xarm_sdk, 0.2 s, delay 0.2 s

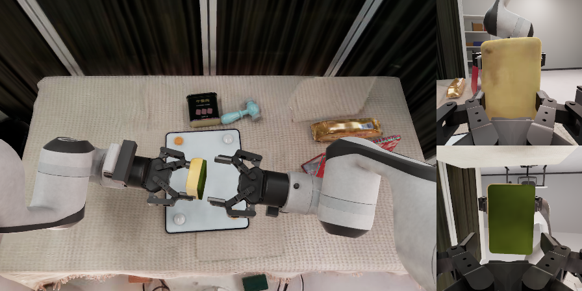R 451 69 206, 1 100 0, -100 1 0, 85. L 449 117 168, -1 -100 0, -100 1 0, 59. Camera 260 47 847, 39 4 -92, 15 -99 3
right.set_servo_cartesian([451.0, 68.8, 206.1, -93.1, 89.8, -3.5])
right.set_gripper_position(847)
left.set_servo_cartesian([449.2, 117.0, 168.2, 27.4, -89.9, 62.3])
left.set_gripper_position(590)

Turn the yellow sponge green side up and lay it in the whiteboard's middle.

right.set_servo_cartesian([449.3, 68.2, 205.9, -175.4, 89.6, -85.8])
left.set_servo_cartesian([448.0, 117.1, 169.6, 152.8, -89.8, -63.0])
left.set_gripper_position(192)
